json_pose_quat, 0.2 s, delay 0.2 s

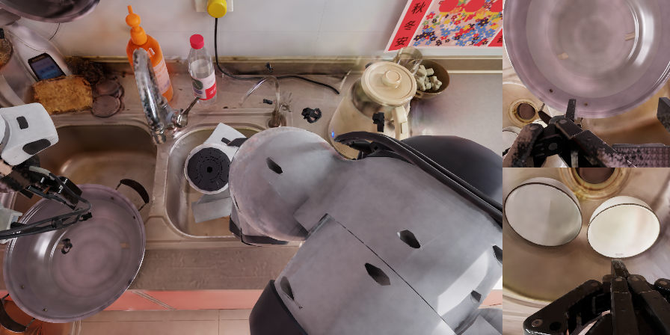R 493 85 11, 46 8 -89, -24 97 -4, 0. L 331 348 212, 0 0 -100, 26 97 0, 79. Camera 93 8 818, 44 -2 -90, -2 -100 1
{"right": {"position": [0.493, 0.085, 0.011], "rotation": [0.237, -0.122, 0.964, 0.009], "gripper": 0.000}, "left": {"position": [0.331, 0.348, 0.212], "rotation": [0.001, 0.132, 0.991, 0.002], "gripper": 0.079}}

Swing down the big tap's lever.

{"right": {"position": [0.494, 0.084, 0.031], "rotation": [0.281, -0.265, 0.923, -0.007]}}
